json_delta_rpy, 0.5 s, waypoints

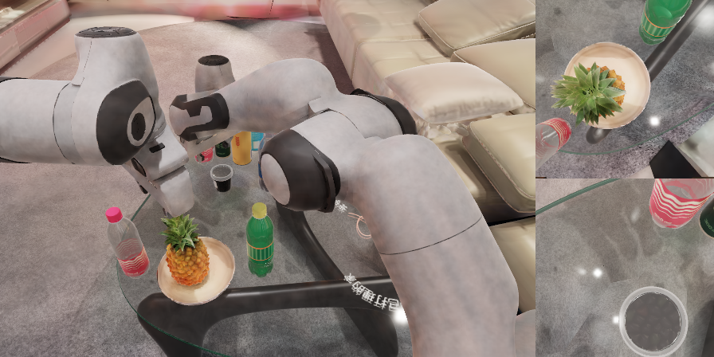R 702 111 169, 12 11 -99, 66 -76 0, 78. L 347 174 335, 0 0 -100, -77 -64 0, 69. Camera -93 9 760, 75 -5 -66, -7 -100 0

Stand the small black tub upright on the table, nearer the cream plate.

{"right": {"position": {"x": 2.4, "y": -0.5, "z": -2.9}, "rotation": {"roll": 0.1, "pitch": -0.1, "yaw": 0.3}, "grip": 1.00}, "left": {"position": {"x": -0.3, "y": 0.0, "z": 0.0}, "rotation": {"roll": 0.0, "pitch": 0.2, "yaw": 0.0}, "grip": 0.90}}
